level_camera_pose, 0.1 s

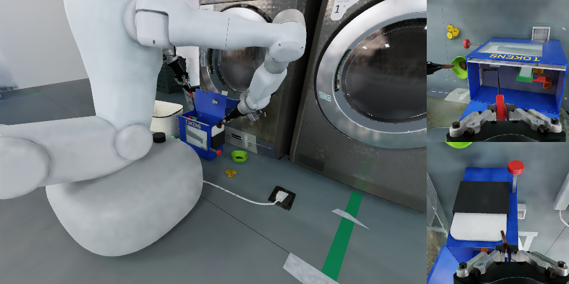R 35 470 1038, -54 66 52, -65 6 -75, 4. L -128 327 1154, 44 90 8, -73 30 61, 12. Camera 728, 0 49 87, 100 0 0
R509617509446566552435506425004 L468582538544590508427530561012

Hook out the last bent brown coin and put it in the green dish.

R517628507464577553434519427000 L463578541562578493436556552000
